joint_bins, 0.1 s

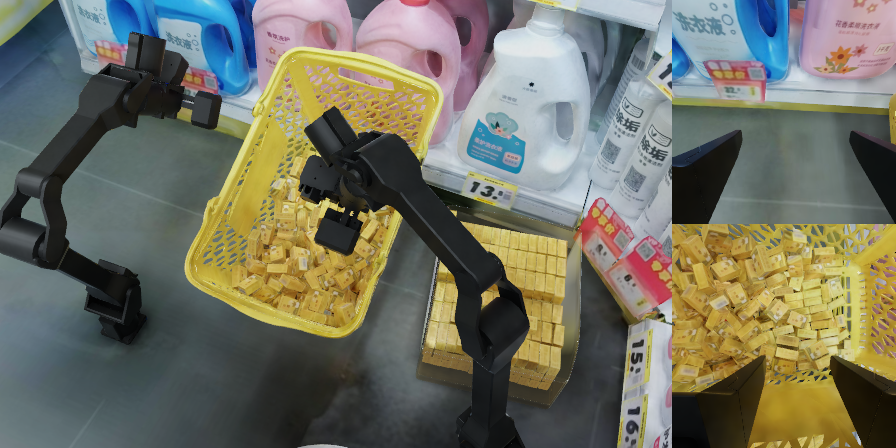R joints 62 101 116 -77 16 -33, 229 -18 285, 45 27 -85, 89 -5 46, 51. L joints 1 70 73 -44 0 0, 352 357 277, 76 1 -65, 2 -100 0, 86. Camera -406 -253 1064, 58 24 -78, 38 -92 0

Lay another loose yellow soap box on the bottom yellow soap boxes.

123 146 137 128 119 100 153 128 128 128 128 128 128 255
